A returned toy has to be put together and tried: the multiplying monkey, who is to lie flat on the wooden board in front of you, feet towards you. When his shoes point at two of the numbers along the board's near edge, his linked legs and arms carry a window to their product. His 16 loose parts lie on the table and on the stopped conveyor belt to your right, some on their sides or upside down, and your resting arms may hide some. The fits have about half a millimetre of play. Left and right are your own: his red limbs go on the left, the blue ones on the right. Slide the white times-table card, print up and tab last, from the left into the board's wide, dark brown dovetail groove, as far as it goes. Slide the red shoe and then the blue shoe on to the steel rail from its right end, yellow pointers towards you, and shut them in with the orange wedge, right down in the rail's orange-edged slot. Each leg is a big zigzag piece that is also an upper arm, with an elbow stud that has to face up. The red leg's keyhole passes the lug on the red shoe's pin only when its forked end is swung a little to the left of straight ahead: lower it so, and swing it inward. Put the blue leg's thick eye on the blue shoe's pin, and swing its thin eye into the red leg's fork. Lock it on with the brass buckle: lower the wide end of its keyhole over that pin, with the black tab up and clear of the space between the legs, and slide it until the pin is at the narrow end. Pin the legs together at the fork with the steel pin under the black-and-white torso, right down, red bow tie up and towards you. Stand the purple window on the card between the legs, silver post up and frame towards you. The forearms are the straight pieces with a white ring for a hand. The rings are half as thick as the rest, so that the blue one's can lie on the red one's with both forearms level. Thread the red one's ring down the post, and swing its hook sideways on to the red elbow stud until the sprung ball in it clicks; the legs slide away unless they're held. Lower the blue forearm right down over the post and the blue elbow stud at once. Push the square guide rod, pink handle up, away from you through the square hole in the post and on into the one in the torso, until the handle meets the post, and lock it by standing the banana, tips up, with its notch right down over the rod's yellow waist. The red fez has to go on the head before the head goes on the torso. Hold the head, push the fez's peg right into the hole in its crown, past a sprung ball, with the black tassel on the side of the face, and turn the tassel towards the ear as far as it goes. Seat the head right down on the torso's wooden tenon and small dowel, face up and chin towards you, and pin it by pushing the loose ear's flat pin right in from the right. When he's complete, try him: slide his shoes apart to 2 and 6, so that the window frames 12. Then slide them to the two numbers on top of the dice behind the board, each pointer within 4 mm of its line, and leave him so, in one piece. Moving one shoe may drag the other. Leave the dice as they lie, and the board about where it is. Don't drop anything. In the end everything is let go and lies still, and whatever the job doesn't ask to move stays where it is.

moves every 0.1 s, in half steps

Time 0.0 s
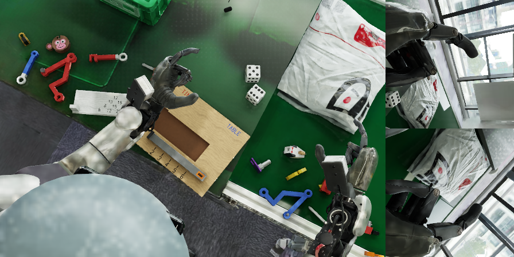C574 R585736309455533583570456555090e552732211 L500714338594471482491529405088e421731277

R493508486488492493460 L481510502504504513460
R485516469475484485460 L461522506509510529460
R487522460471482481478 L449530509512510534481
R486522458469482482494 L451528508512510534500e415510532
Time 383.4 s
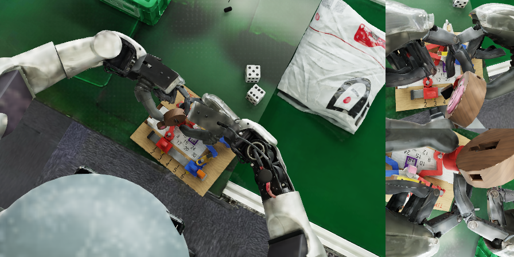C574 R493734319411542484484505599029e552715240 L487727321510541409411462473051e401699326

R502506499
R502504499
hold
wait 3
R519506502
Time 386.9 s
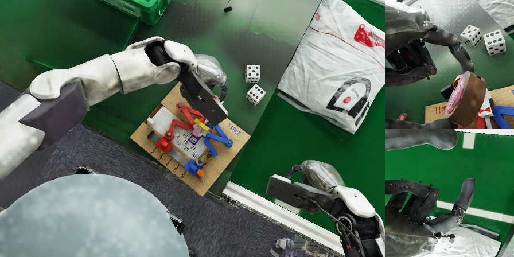C574 R560752281463592485503517599036e589703199 L510751336492594468412478458051e432695318

R550512465498504481500 L508508498518508500490
R560514460498504479500 L507510501522510500490
R538510473498502487500 L503508501514506502490
R513502489 L502508504519508502490
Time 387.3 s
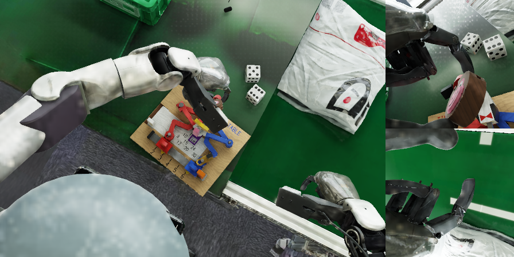C574 R569754275473595485507517598036e591700194 L512752336491598481409484461051e432697317

L503510507530512503490
L503510507535516503490
L504510509535516503490e498516492
L504508509534514501490e497520490
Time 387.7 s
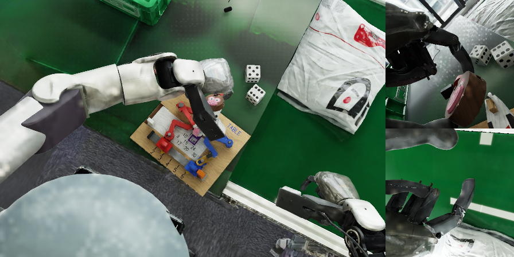C574 R569754275473595485506517598036e591700193 L513754338488599507406491468051e432698316

L506512499530514501490
L504512503532516502490
L504510505535516503490
L503512507535516503490e497522488
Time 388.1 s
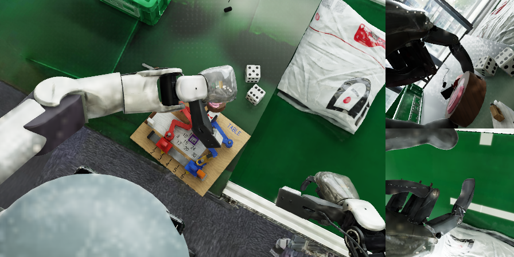C574 R568754275473595485506518598036e591700193 L514755339489594533402497478051e432700315

L503512507534516501490e497526484
L505520497530514501490
L504522500534516501490
L503524501521510503490
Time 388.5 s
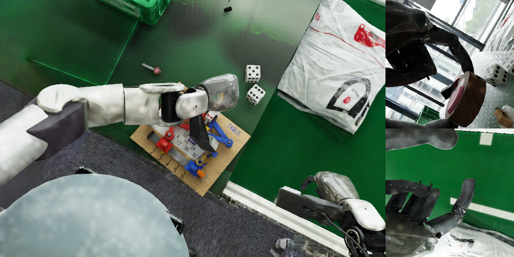C574 R569754275473595485506518598036e591700193 L516759340493584554401500488051e432704313

L500522500507504501490
L499516503e502520481
L496516502e500522482
L496518497
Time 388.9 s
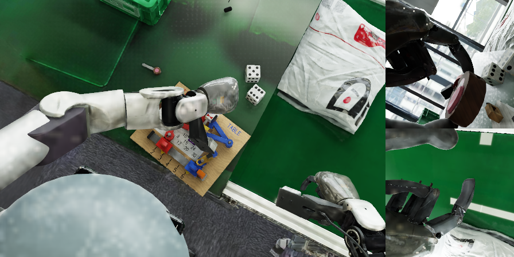C574 R569754275473595485506518598036e591700193 L516762340494583556401500490051e432706310

L499514498503500501490
L498512501
L498510501
L499506503
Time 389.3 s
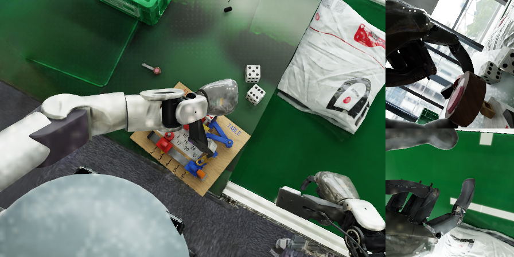C574 R569754275473595485506518598036e591700193 L516763340494582556401500490051e433707309

hold
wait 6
L499504498
L499506498500498500490
L499508498498496501490
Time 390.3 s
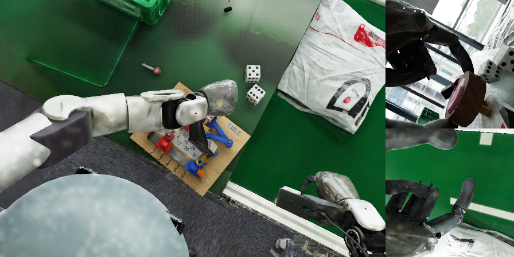C574 R569754275473595485506518598037e591700193 L516764340494582557401500489051e433707308

L499508498
L500504500
hold
hold
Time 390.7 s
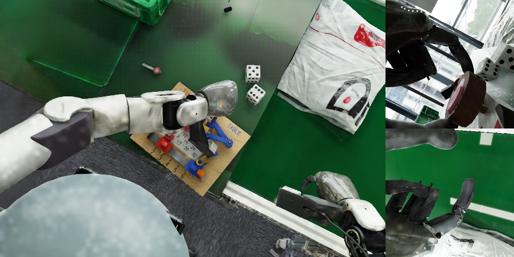C574 R569754275473595485506518598037e591700193 L515765340493582556401499488051e434707308

hold
L501498497
L503496496
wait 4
L500500500
L500502500
L500504500
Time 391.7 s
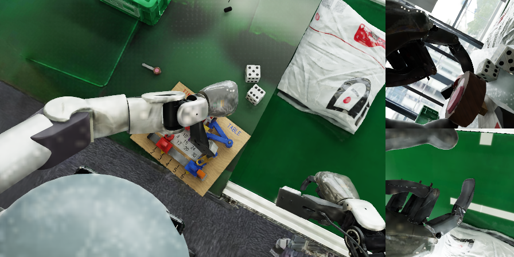C574 R569754275473595485506518598037e591700193 L516765339493583556401499488051e434707308

L500506500
L500508500
L499508498
L497508499
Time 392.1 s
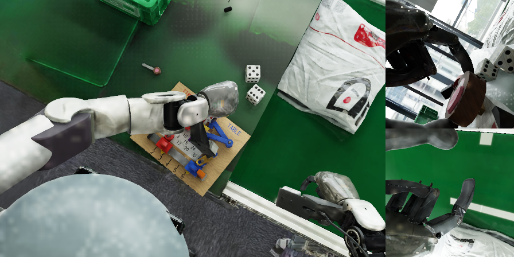C574 R569754275473595485506518598037e591700193 L516766339493583556401500488051e434708307

L497508499
L497506499
L499504498
hold
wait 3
